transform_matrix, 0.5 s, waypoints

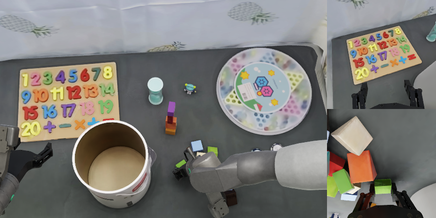R 415 -44 17, 30 18 -94, -50 87 1, 30. L 463 329 195, 77 -21 -61, -26 -96 0, 72. Camera 135 41 1149, 38 -4 -92, -10 -100 0
right matrix: -0.816 -0.496 0.297 0.415 -0.462 0.868 0.179 -0.044 -0.347 0.009 -0.938 0.017; gripper: 0.030
left matrix: 0.585 -0.263 0.767 0.463 -0.156 -0.965 -0.212 0.329 0.796 0.005 -0.605 0.195; gripper: 0.072

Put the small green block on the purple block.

right matrix: -0.818 -0.492 0.297 0.416 -0.457 0.871 0.183 -0.044 -0.349 0.014 -0.937 0.029; gripper: 0.016
